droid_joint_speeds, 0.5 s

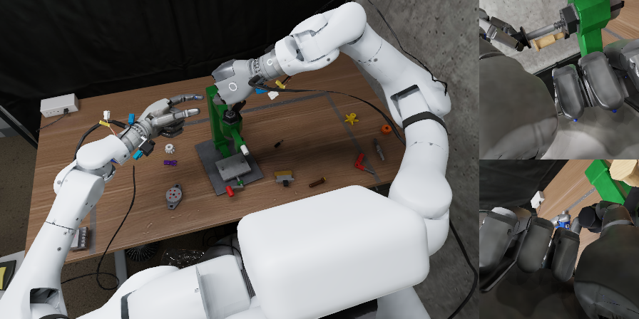R joints 20 -46 -43 -118 -33 63 50, 488 -10 423, 80 -4 -60, -5 -100 1, 23, tips -60 -147 231, -58 -180 232, -30 -144 134, -9 -147 131, 10 -154 122. L joints 53 66 1 -125 -64 21 -21, 468 78 394, -28 -96 -5, 83 -22 -51, 95, tips -74 115 223, -78 229 222, -30 153 127, -9 155 124, 10 161 115. Camera -82 119 993, 52 -14 -84, -27 -96 0

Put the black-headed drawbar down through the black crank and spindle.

[-0.07, -0.01, 0.01, -0.03, -0.07, 0.00, -0.04, 0.99, 0.000, 0.000, 0.000, 0.000, 0.000, 0.000, 0.000, 0.000, 0.000, 0.000, 0.000, 0.000, 0.000, 0.000, 0.000, 0.00, 0.00, 0.00, 0.00, 0.00, 0.00, 0.00, 0.00, 0.000, 0.000, 0.000, 0.000, 0.000, 0.000, 0.000, 0.000, 0.000, 0.000, 0.000, 0.000, 0.000, 0.000, 0.000]
